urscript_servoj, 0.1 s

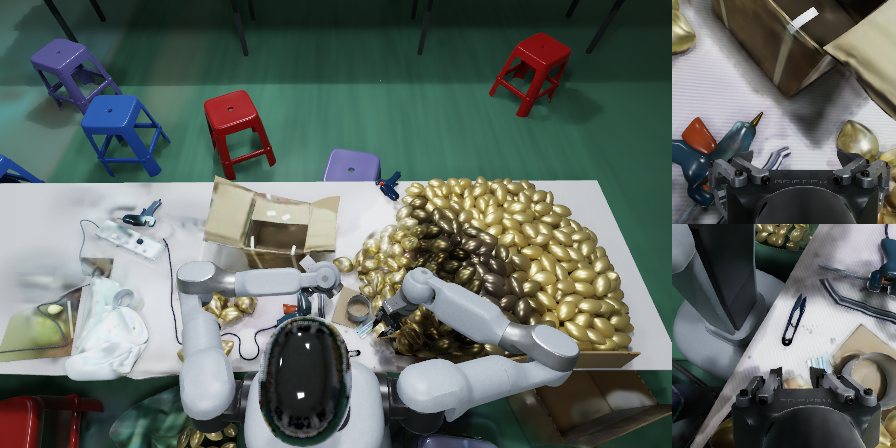R joints -10 20 -51 121 7 -15 -68, 253 -177 134, -19 37 -91, 89 45 0, 31. L joints 0 -64 62 -106 -137 -40 -87, 445 21 126, 37 10 -92, 66 -72 19, 97. Camera -98 -47 1413, 52 0 -85, -1 -100 -1
servoj([-0.1787, 0.3457, -0.8926, 2.1043, 0.1291, -0.2615, -1.1816]) # right
rq_move(176) # right
servoj([-0.0046, -1.1245, 1.0899, -1.8439, -2.3988, -0.7050, -1.5261]) # left
rq_move(12) # left

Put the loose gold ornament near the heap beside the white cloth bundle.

rq_move(179) # right
servoj([-0.0211, -1.3166, 1.0838, -1.5998, -2.4421, -0.7641, -1.5116]) # left
rq_move(14) # left
